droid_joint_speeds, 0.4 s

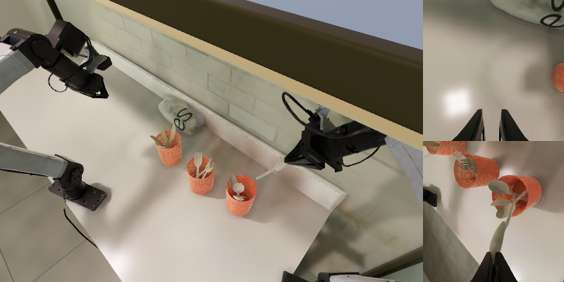R joints 25 76 90 -85 -33 19, 188 -213 299, 2 61 -79, 19 -78 -59, 4. L joints -3 62 76 -74 0 0, 239 389 267, 49 -2 -87, -5 -100 0, 15. Camera -171 -170 713, 61 26 -75, 39 -92 0

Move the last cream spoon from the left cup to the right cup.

[0.18, -0.05, -0.67, 0.76, 0.06, 0.22, 1.00, 0.00, 0.00, 0.00, 0.00, 0.00, 0.00, 0.84]
